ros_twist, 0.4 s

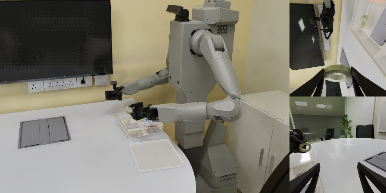R 528 -181 183, 47 87 15, 88 -47 -6, 73. L 464 63 175, 35 -91 -20, -8 18 -98, 51. Camera 973 1693 888, -33 -88 -34, -94 35 0

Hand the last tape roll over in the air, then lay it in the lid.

right_twist: {linear: {x: 0.024, y: -0.074, z: -0.060}, angular: {x: -0.42, y: 0.18, z: -0.54}}
right_gripper: {position: 0.074}
left_twist: {linear: {x: -0.055, y: 0.122, z: -0.049}, angular: {x: 0.58, y: 0.08, z: 0.08}}
left_gripper: {position: 0.038}
